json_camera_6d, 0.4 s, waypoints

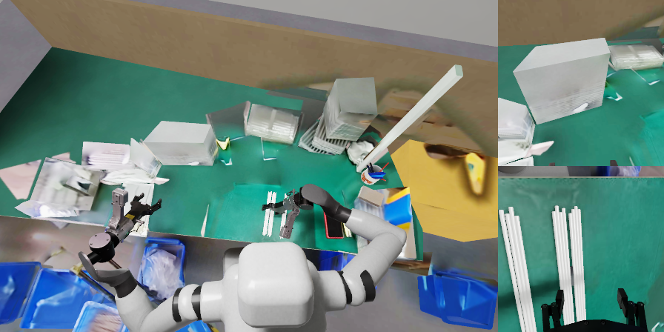R 104 213 1177, -48 35 80, -86 -34 -37, 70. L -391 132 975, 26 -49 83, 95 28 -13, 71. Camera 1227, -2 -39 -92
{"right": {"position": [0.104, 0.213, 1.177], "rotation": [-0.140, 0.875, -0.464, -0.865, -0.337, -0.373], "gripper": 0.070}, "left": {"position": [-0.391, 0.132, 0.975], "rotation": [0.166, -0.826, -0.539, 0.951, 0.278, -0.133], "gripper": 0.071}}

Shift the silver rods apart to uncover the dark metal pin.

{"right": {"position": [0.073, 0.200, 1.202], "rotation": [-0.140, 0.910, -0.391, -0.868, -0.303, -0.393], "gripper": 0.071}, "left": {"position": [-0.391, 0.132, 0.975], "rotation": [0.166, -0.826, -0.539, 0.951, 0.278, -0.133], "gripper": 0.071}}
